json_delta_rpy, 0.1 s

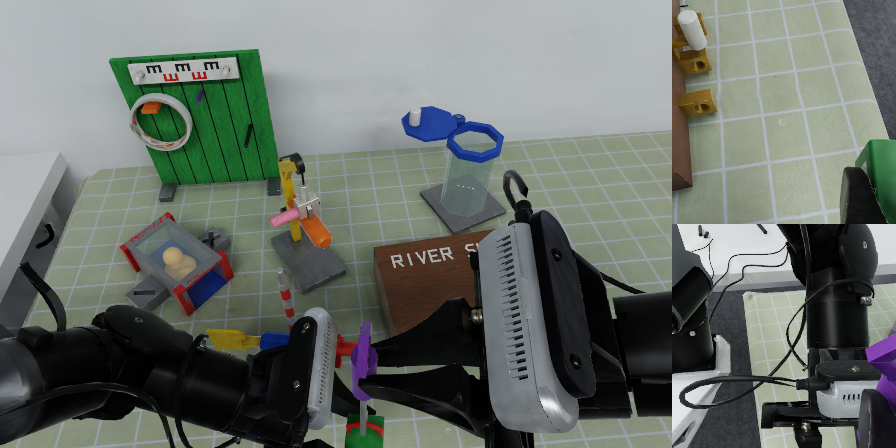R 147 18 304, 14 89 -43, 99 -14 4, 15. L 164 35 127, -9 -78 -62, -99 13 -2, 34. Camera 18 34 588, 66 3 -75, -1 -100 -5

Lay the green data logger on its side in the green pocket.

{"right": {"position": {"x": 0.4, "y": 0.3, "z": 1.1}, "rotation": {"roll": 0.1, "pitch": -0.3, "yaw": -0.1}, "grip": 0.00}, "left": {"position": {"x": 7.3, "y": 7.2, "z": 8.9}, "rotation": {"roll": 0.5, "pitch": -2.2, "yaw": 1.8}, "grip": 0.00}}
